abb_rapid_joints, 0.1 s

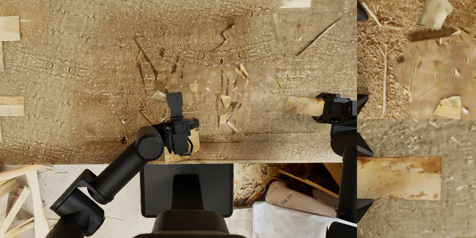R joints 14 -33 -13 -85 -124 7 -75, 265 -493 6, 1 0 -100, -99 12 -1, 65. L joints 0 18 -46 -99 86 38 78, 218 25 -10, 10 1 -100, 8 -100 0, 102. Camera 316 6 865, -10 2 -99, -2 -100 -2
T_ROB_R: MoveAbsJ [14.3,-32.5,-13.0,-85.2,-124.3,6.7,-74.5], vmax, fine, tool0;
T_ROB_R: g_MoveTo 65.1;
T_ROB_L: MoveAbsJ [-0.1,17.7,-45.6,-98.9,86.3,37.5,77.8], vmax, fine, tool0;
T_ROB_L: g_MoveTo 102.1;

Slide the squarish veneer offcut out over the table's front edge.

T_ROB_R: MoveAbsJ [16.0,-32.4,-13.4,-88.0,-124.7,5.6,-76.0], vmax, fine, tool0;
T_ROB_R: g_MoveTo 50.4;
T_ROB_L: MoveAbsJ [4.2,18.8,-45.2,-102.1,85.0,33.4,77.9], vmax, fine, tool0;
T_ROB_L: g_MoveTo 101.3;
